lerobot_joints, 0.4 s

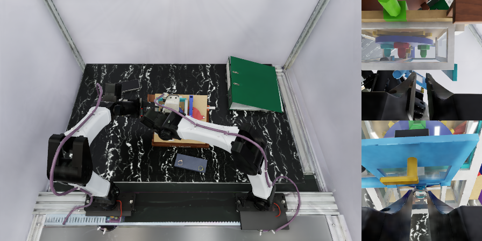R joints 63 116 97 -48 42 58, 291 61 138, 73 -4 -68, -7 -100 -1, 22. L joints -7 88 57 -22 42 -94, 342 126 187, 37 -72 -58, 82 -4 57, 16. Camera -178 10 968, 51 1 -86, 0 -100 -1
{"right_j1.pos": 62.5, "right_j2.pos": 115.9, "right_j3.pos": 97.0, "right_j4.pos": -47.6, "right_j5.pos": 41.7, "right_j6.pos": 57.9, "right_grip.pos": 25, "left_j1.pos": -6.6, "left_j2.pos": 88.0, "left_j3.pos": 57.3, "left_j4.pos": -22.4, "left_j5.pos": 42.4, "left_j6.pos": -93.8, "left_grip.pos": 18}

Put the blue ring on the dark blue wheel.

{"right_j1.pos": 61.8, "right_j2.pos": 116.6, "right_j3.pos": 96.7, "right_j4.pos": -46.3, "right_j5.pos": 41.6, "right_j6.pos": 57.2, "right_grip.pos": 12, "left_j1.pos": -6.6, "left_j2.pos": 88.0, "left_j3.pos": 57.3, "left_j4.pos": -22.4, "left_j5.pos": 42.4, "left_j6.pos": -93.8, "left_grip.pos": 18}
